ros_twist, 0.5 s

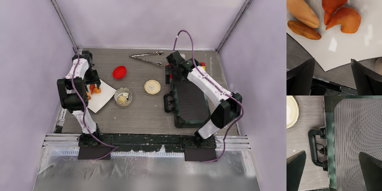R 314 -171 197, 49 -13 -86, -1 -99 15, 87. L 314 357 101, 4 15 -99, 39 -91 -12, 59. Camera -198 39 981, 47 -1 -88, 1 -100 1

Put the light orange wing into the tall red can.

right_twist: {linear: {x: 0.000, y: 0.000, z: 0.000}, angular: {x: 0.00, y: 0.00, z: 0.00}}
right_gripper: {position: 0.087}
left_twist: {linear: {x: 0.028, y: 0.122, z: -0.052}, angular: {x: 0.09, y: -0.18, z: 0.56}}
left_gripper: {position: 0.059}
